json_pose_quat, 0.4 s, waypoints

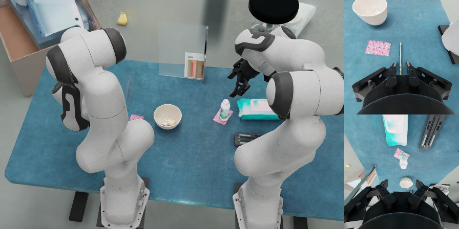R 381 -133 203, -3 50 -87, -100 -5 0, 85. L 240 331 22, -5 -52 -86, -100 7 2, 26. Camera -701 26 1492, 58 4 -81, 6 -100 0
{"right": {"position": [0.381, -0.133, 0.203], "rotation": [0.179, -0.699, 0.666, 0.188], "gripper": 0.085}, "left": {"position": [0.240, 0.331, 0.022], "rotation": [0.203, 0.657, -0.704, 0.176], "gripper": 0.026}}

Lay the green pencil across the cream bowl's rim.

{"left": {"position": [0.242, 0.326, 0.040], "rotation": [0.205, 0.657, -0.704, 0.179], "gripper": 0.000}}
